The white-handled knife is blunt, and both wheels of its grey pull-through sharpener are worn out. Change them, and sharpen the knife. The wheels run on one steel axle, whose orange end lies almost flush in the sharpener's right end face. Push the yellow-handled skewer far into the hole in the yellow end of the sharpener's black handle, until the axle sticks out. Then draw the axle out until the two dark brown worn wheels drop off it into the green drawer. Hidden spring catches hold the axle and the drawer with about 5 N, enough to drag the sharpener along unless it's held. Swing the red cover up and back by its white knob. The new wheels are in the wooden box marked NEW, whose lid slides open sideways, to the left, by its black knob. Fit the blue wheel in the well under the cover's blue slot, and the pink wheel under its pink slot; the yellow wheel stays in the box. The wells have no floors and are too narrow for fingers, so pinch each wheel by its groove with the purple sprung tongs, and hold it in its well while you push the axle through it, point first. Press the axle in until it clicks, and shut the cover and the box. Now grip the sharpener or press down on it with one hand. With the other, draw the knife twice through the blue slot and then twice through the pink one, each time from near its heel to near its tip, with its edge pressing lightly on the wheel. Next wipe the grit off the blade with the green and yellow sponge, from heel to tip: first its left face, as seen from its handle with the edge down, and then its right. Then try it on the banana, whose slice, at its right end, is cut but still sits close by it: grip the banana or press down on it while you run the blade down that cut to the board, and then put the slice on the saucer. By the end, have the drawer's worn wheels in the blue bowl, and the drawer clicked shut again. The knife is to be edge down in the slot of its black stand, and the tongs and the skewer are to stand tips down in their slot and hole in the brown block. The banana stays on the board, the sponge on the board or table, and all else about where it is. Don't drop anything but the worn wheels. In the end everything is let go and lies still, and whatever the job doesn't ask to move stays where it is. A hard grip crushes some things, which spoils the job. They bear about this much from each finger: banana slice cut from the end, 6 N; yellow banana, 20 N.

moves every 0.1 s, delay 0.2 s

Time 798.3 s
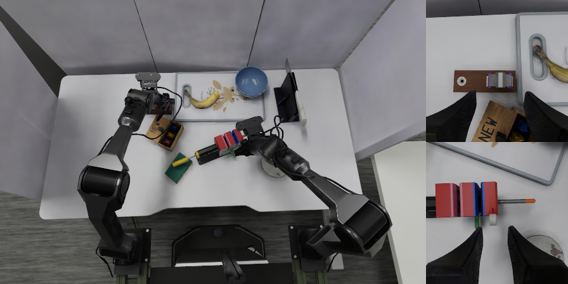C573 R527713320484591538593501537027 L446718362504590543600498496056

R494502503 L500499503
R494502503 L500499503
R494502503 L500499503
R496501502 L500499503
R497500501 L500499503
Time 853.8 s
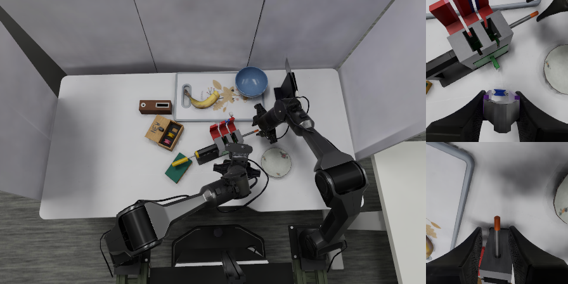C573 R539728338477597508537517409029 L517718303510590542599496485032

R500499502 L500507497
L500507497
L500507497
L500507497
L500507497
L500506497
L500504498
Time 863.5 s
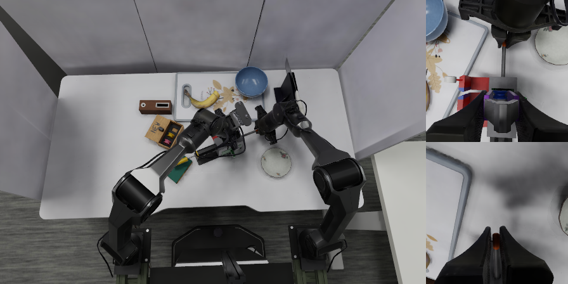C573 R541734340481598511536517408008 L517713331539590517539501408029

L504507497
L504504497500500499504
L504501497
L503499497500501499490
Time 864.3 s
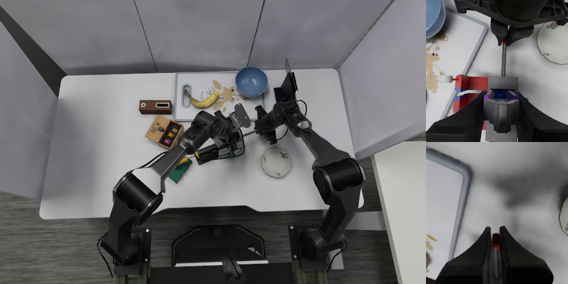C573 R541734340481598511536517408008 L517716331539590518539501408029

L504498497
L503498497500501499504
L504499497
L504498497500501499490
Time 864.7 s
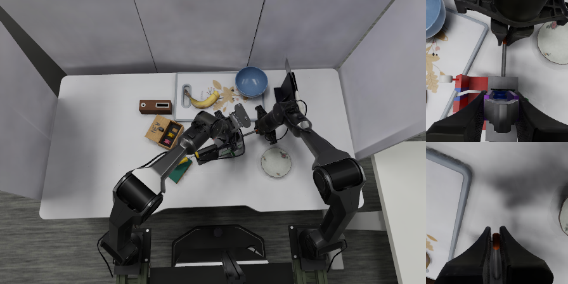C573 R541734340481598511536517408008 L517716331539590518539501408029

L504498497
L504498497500501499504
L503499497
L504498497500501499490
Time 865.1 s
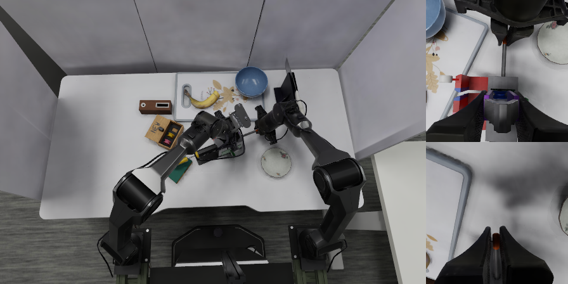C573 R541734340481598511536517408008 L517716331539590518539501408029

L503498498
L503498498500500499504
L503498498
L503498498500501499490
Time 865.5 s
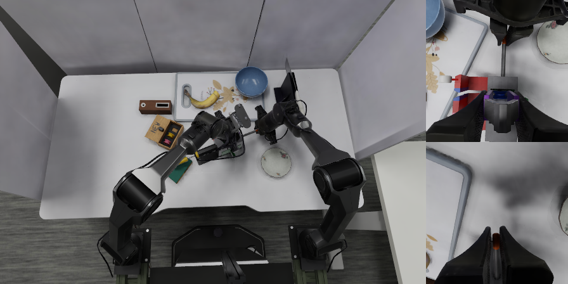C573 R541734340481598511536517408008 L517716331539590518539501408029

L503498498
L503498498500501499504
L503498498
L503498498499500499490
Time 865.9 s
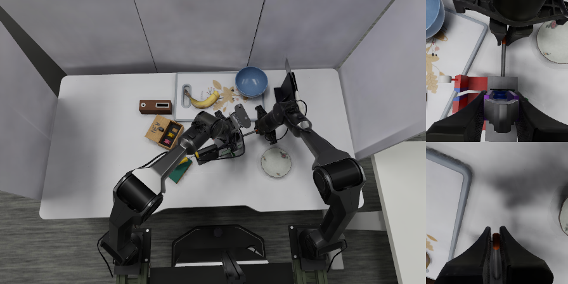C573 R541734340481598511536517408008 L517716331539590518539501408029

L503498498
L503498498500500499504
L504497497
L504497497500501499490
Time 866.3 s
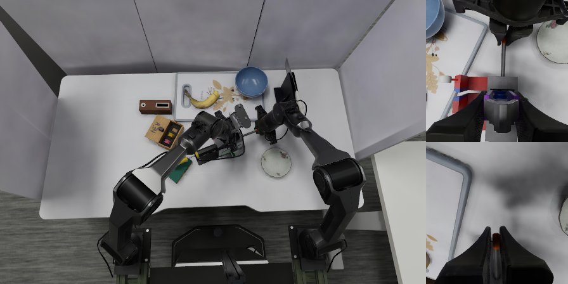C573 R541734340481598511536517408008 L517716331539590518539501408029

L505496496
L505495496500501499504
L504496496
L504496497500501499490
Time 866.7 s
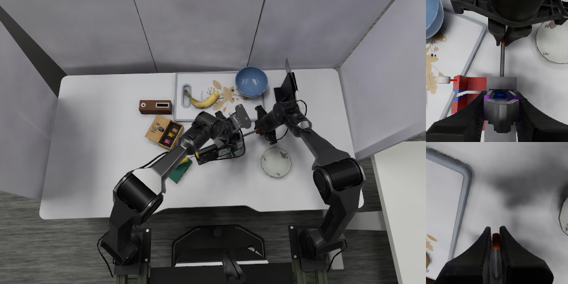C573 R541734340481598511536517408008 L518716330539590518538501408029

L503495498
L503495498500500499504
L503495498
L503495498500500499490
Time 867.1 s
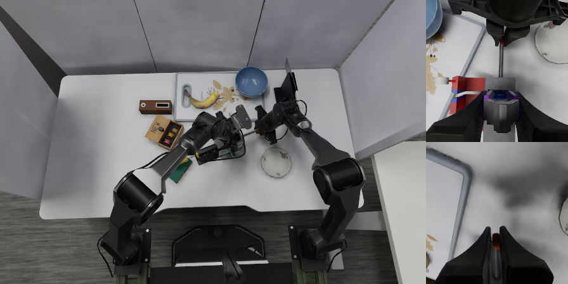C573 R541734340481598511536517408008 L518716330539590518538501407029

L503495498
L503495498500500499504
L502496498
L502496499500500499490
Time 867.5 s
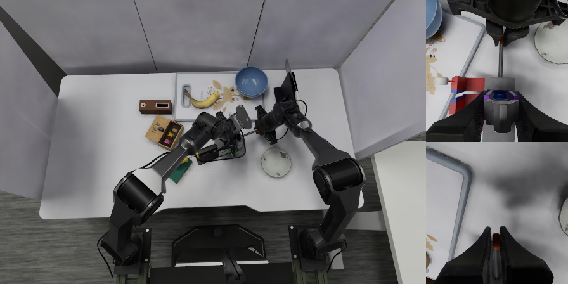C573 R541734340481598511536517408008 L518716330539590517538501407029

L501496500
L501496500500500499504
L501496500
L501496500500500499490
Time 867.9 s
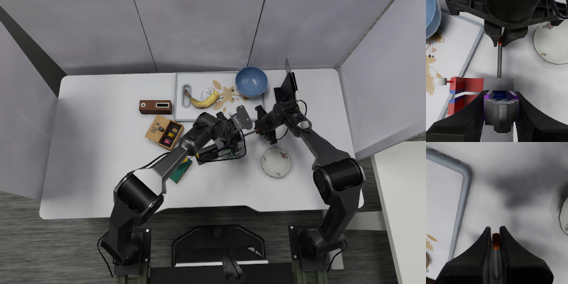C573 R541734340481598511536517408008 L518716330539590517538501407029

L501496500
L501496500500500499504
L501496500
L501496501501500499490
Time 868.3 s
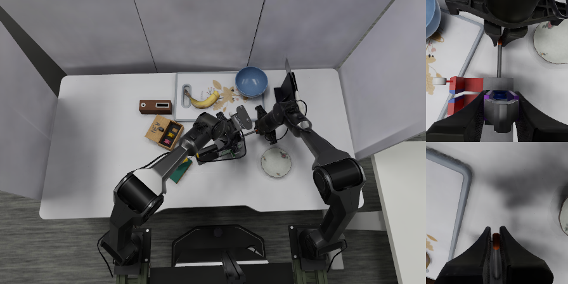C573 R541734340481598511536517408008 L518716329539590517538501407029

L501497501
L501499500500500500504
hold
L500500500500500500490
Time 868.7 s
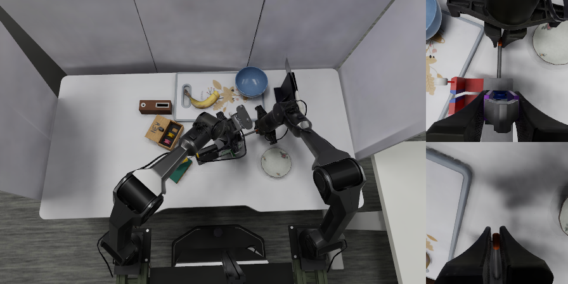C573 R541734340481598511536517408008 L519715330540590517538501407029

hold
L500501500500500500504
L499502502
L498503503500499500490
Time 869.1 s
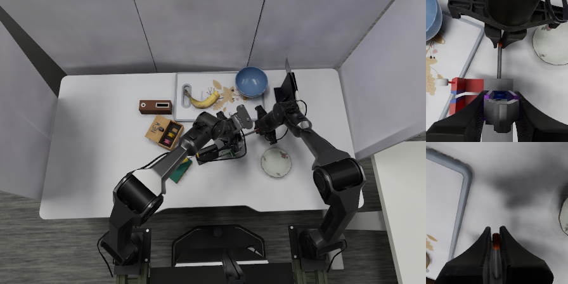C573 R541734340481598511536517408008 L519715330540590517538501407029

L498503503
L499503502500500500504
L499503502
L499502502500500500490
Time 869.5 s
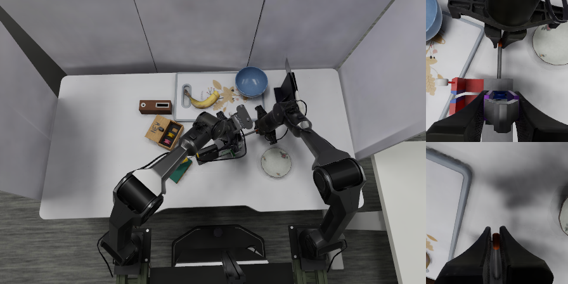C573 R541734340481598511536517408008 L519715330540590517538501407029

L499503502
L499503502500500500504
L499502502
L499502502500500500490
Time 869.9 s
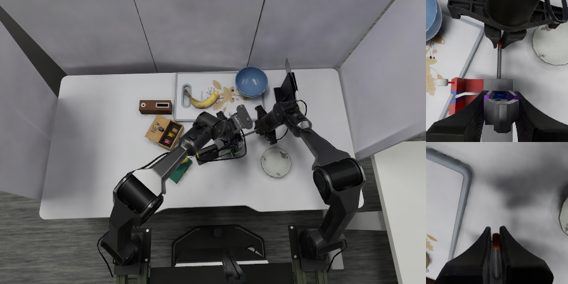C573 R541734340481598511536517408008 L519715330540590517538501407029

L499503502
L499503502500499500504
L499503502
L499503502500499500490
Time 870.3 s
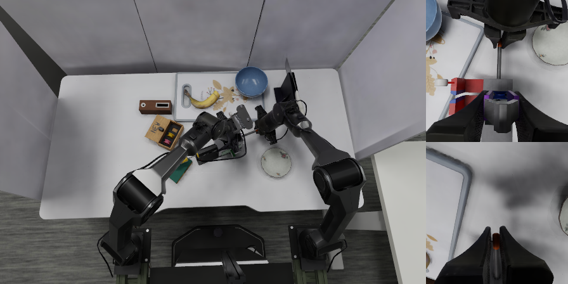C573 R541734340481598511536517408008 L519715330540590517538501407029

L499503502
L499503502500500500504
L499502502
L499502502500500500490
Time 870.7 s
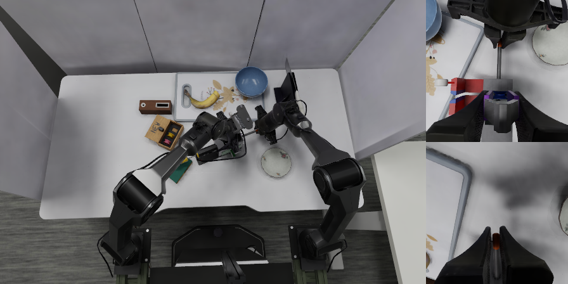C573 R541734340481598511536517408008 L519715330540590517538501407029

L499502502
L499502502500500500504
L499502501
L500502501500500500490
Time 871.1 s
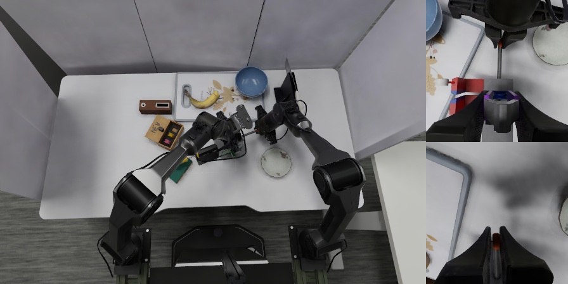C573 R541734340481598511536517408008 L519715330540590517538501407029

L500503501
L500502501500500500504
L500502501
L500502501500500500490
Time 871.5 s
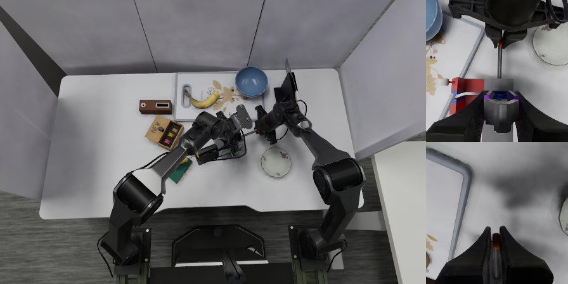C573 R541734340481598511536517408008 L519715330540590517538501407029

L500502501
L499502501500500500504
L500502501
R497500499 L500502501500500500490
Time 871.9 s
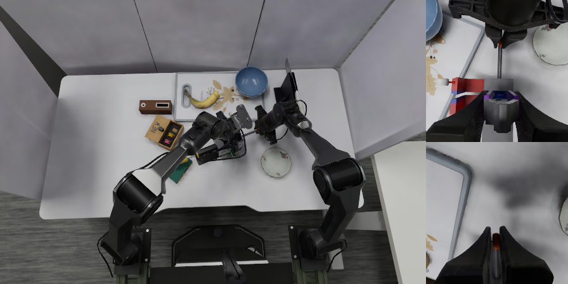C573 R541734340481598511536517408008 L519715330540590517538501407029

R494500498 L500502501
R495500499 L499502501500500500504
R493500498 L500502501
R492500497 L500502501500500500490
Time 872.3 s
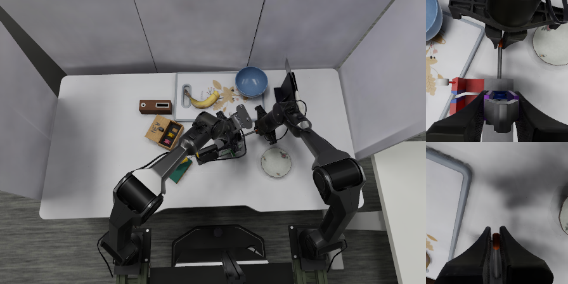C573 R540734339481598511536517408008 L519715330540590517538501407029

R491500497 L500502500
R489500497 L500502500500500500504
R487500496
R487500496 L501501500500500500490
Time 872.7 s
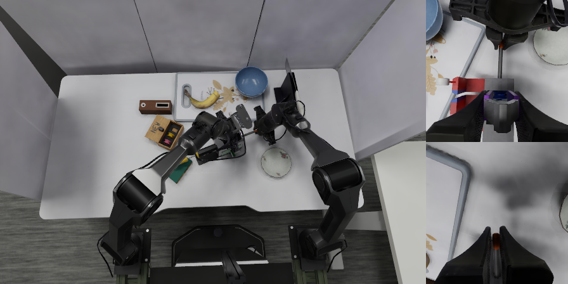C573 R540734339482598511536517408008 L518715330540590517538501408029

R485500496
R487500496 L501500501501500500504
R491500498
R494500499 L501499501501500500490
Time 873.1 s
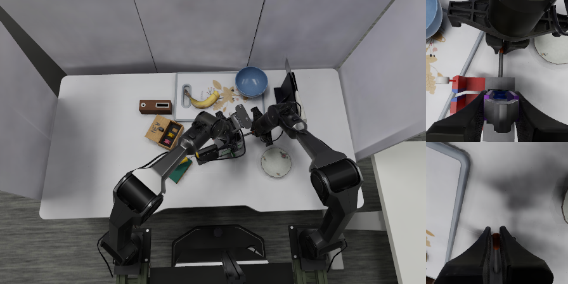C573 R537734338482598511537517408008 L518716330540590517538501408029

R496500500
R496500500 L501499501500500500504
R496500500
R496500500 L501499501501500500490
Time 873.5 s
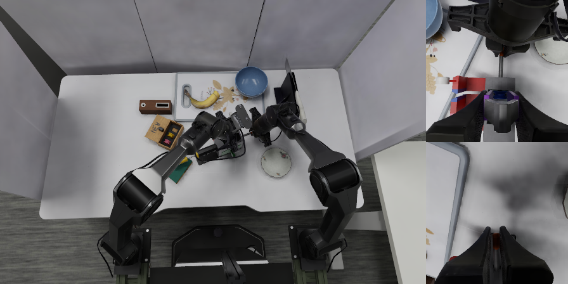C573 R536734337481598510536517408008 L518716330540590517538501408029

hold
L501499500500500500504
hold
L500499501501500500514
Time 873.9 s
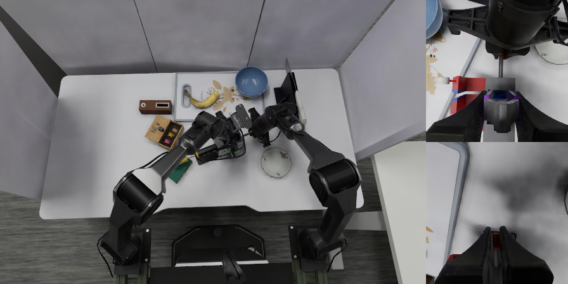C573 R535734337481598511537517409008 L518716330540590517538501408029

L501499500
L501499500500500500496
L500500500500500500490
L500500499500500501495
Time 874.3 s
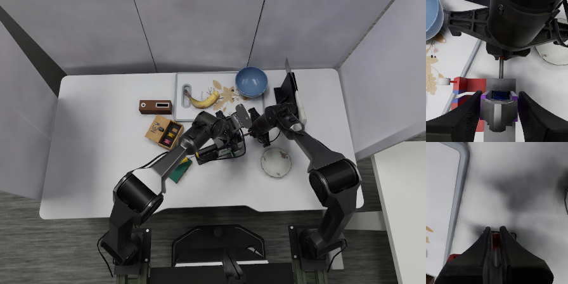C573 R535734337481598511537517409008 L518716331540590518538501408037

hold
hold
hold
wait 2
L499494499
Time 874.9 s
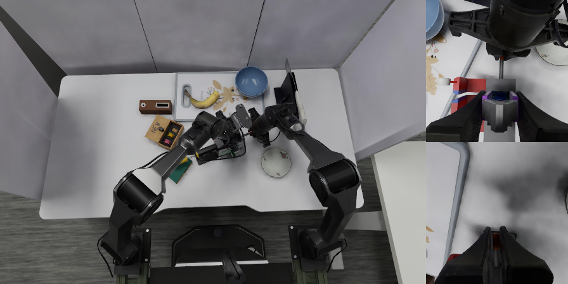C573 R535734337481598511537517409008 L518716330540590518539501408033

L499488499
L499480499
L498474499
L497464498
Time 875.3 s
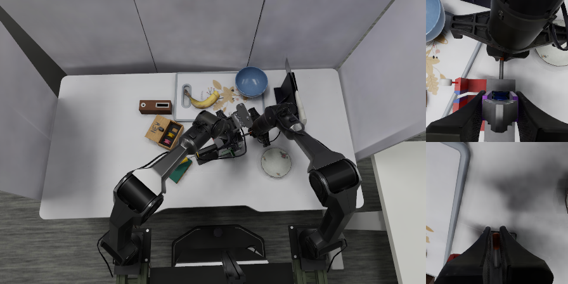C573 R535734337481598511537517409008 L518713331539590518539501408033

L495456498
L479457505501494498500
L463463512502489497500
L445475519502482496500
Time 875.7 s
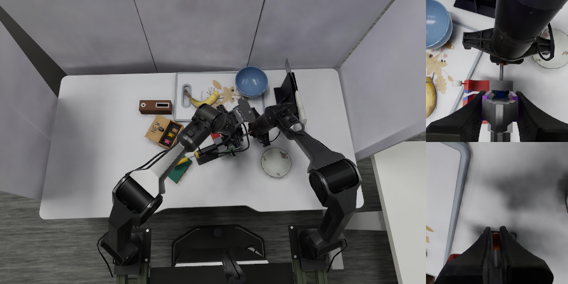C573 R535734337481598511537517409008 L518701330540590518539501408033

L433486522502479497500
L428497519501477497500
L427502517501476497500
L428510511500476498500
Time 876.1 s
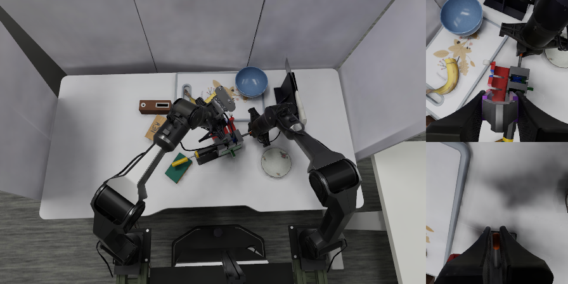C573 R535734337481598511537517409008 L495694336537588530560501420033

L429516507500477499500
L430523501499477499500
L432527497498478500500
L437532492496479500500
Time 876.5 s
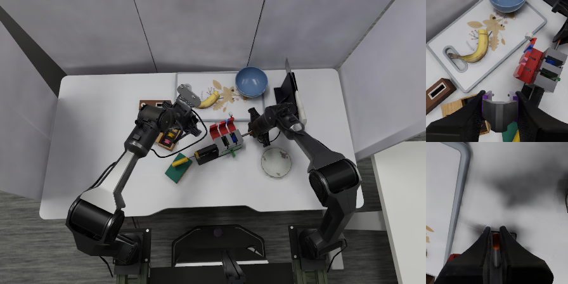C573 R535734337481598511537517409008 L472700337529588537579500438033

L442535489496480500500
L459536491497486500500
L474536494499491500500
L488531498500496500500
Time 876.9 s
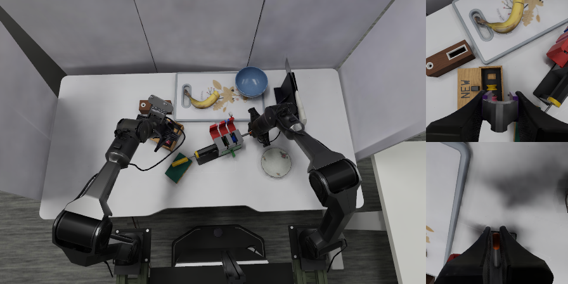C573 R535734337481598511537517409008 L456710333522590537589497454033

L495527500
L498519500
L498512500
L498507499
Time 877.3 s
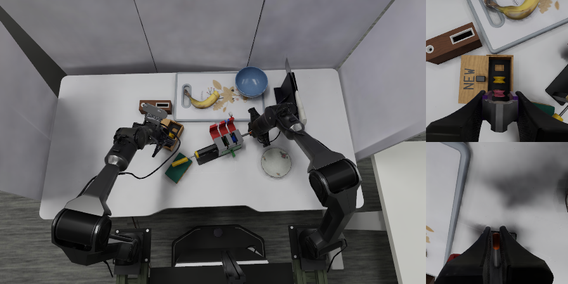C573 R535734337481598511537517409008 L453717332521590538590498457033

L498505499
L498505499
L498505498
L498505498
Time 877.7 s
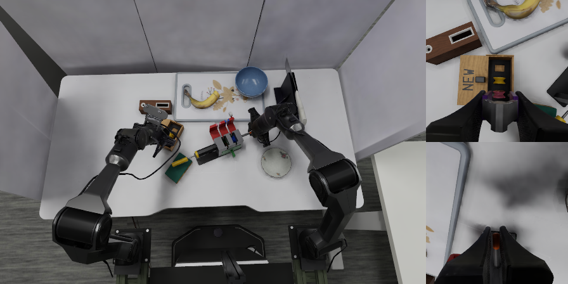C573 R535734337481598511537517409008 L453718332521590539590498457033

L498505498
L498505498
L498505498
L498505499
L499503500
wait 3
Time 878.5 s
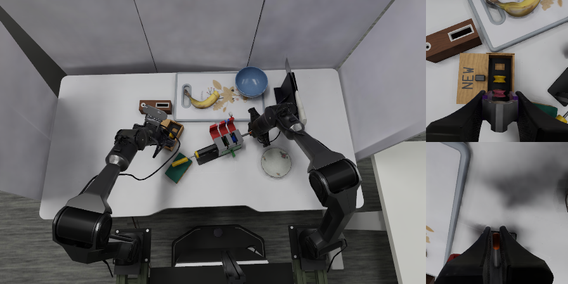C573 R535734337481598511537517409008 L453719332521590538590497457033

L499505500501500501500
L499510500502500502500
L499515500
L499517501
L501516500
